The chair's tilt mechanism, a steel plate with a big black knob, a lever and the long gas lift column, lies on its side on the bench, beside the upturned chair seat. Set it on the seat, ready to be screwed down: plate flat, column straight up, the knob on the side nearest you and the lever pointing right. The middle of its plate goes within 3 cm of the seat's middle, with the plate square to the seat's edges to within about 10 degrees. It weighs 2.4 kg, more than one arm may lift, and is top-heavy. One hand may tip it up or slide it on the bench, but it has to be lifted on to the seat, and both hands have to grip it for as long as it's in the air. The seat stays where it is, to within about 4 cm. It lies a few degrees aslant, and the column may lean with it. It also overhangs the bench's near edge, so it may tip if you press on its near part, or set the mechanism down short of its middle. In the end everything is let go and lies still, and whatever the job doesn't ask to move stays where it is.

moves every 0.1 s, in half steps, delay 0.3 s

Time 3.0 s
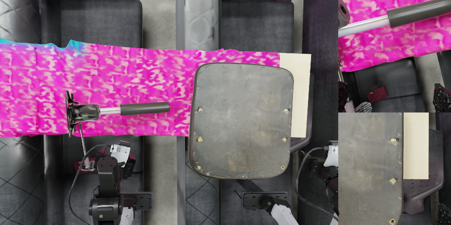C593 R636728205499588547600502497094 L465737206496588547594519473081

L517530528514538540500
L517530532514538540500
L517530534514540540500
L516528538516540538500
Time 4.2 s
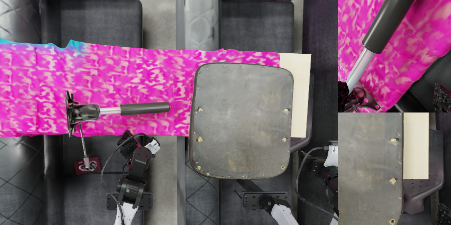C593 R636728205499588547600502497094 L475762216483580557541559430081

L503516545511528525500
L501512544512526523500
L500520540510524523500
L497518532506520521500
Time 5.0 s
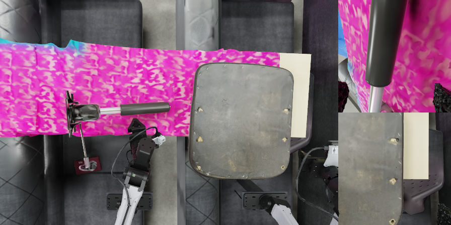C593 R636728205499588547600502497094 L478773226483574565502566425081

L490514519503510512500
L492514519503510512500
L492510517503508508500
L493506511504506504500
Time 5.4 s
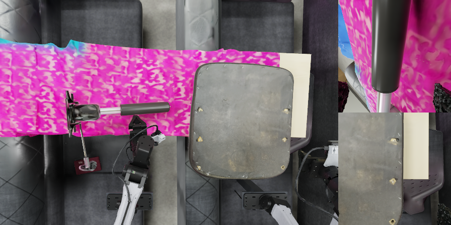C593 R636728205499588547600502497094 L477774229483572567494567426081

L493504507
L497502506
L498502504
L496504504
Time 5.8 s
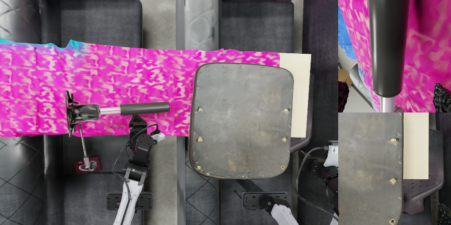C593 R636728205499588547600502497094 L477776230483571568489567427081

L496504502
hold
hold
hold
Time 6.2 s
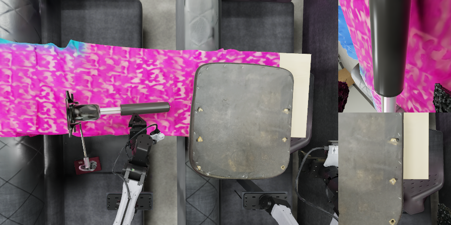C593 R636728205499588547600502497094 L476776231482570569488568427081

hold
hold
hold
L495520524
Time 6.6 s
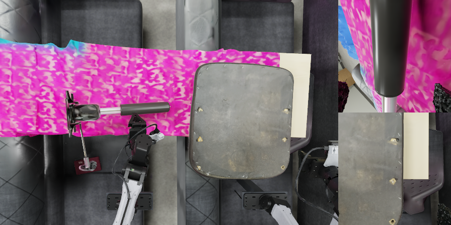C593 R636728205499588547600502497094 L476776231483570569488568428081

L494536542
L492542553
L496522552
L500500552510500499500
L502490553512500497500
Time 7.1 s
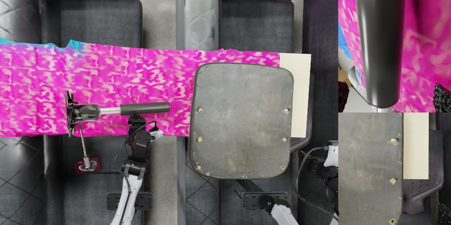C593 R636728205499588547600502497094 L475782233482573566488565425081

L501492546510500499500
L500492540508500499500
L500490536508502499500
L500488534508502499500
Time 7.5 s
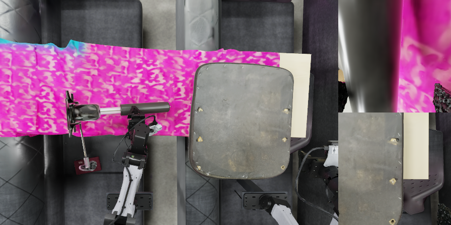C593 R636728205499588547600502497094 L474787238481573566488565425081

L500488534508502499500
L502488534508500499500
L502486534508500499500
L505482529508500499500
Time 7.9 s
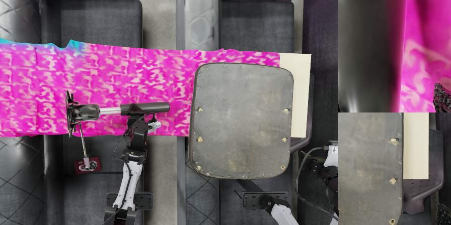C593 R636728205499588547600502497094 L473790240482573566488565425081

L503478525508500499500
L504478523508500499500
L504478523506500499500
L504480521506500499500
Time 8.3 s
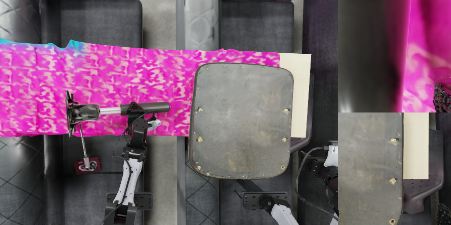C593 R636728205499588547600502497094 L473791242482573566488565425081

L502484516
L501492506
hold
L500500502500500500460
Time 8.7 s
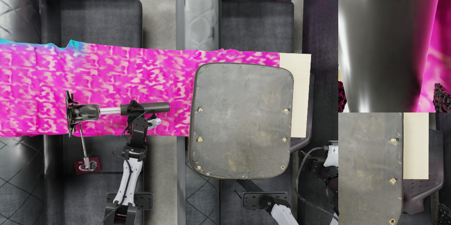C593 R636728205499588547600502497094 L473789244482571568488567427081

L500500500500500500460
L500502500498500500460
L500500500500500500460
L500500500500500500460
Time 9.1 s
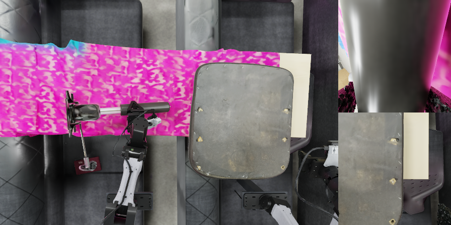C593 R636728205499588547600502497094 L473788245482570569488568427056

L500500500500500500460
L509480507503500494490
L521460514505500488490
L536426524510500479490
